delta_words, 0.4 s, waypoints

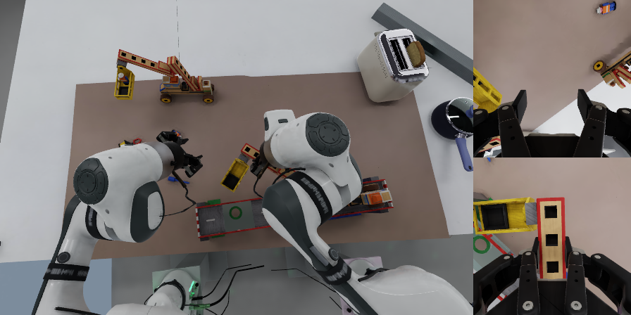R 75 641 151, -19 97 12, 59 1 81, 32. L -128 637 174, 28 88 39, -64 -13 75, 64. Camera 934, 1 97 23, 100 -1 0

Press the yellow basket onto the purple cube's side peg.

R left 17 down 11 near 42 tipnear 4 ccw 13 tipright 8 close 32 L left 118 down 60 away 44 tipnear 13 cw 7 tipleft 17 open 1
